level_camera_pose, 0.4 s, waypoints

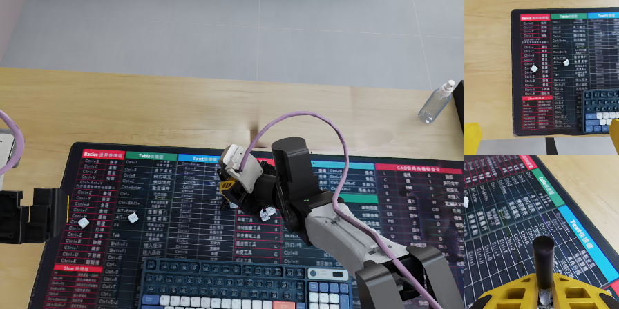R -1 773 352, -73 55 40, 47 -3 88, 9. L -279 539 212, 5 88 47, 100 -2 -5, 94. Camera 852, 1 88 47, 100 -1 0
R500693338427555540547497588009 L430635303505588547600498495094

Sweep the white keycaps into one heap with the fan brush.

R509695330429562535547504588000
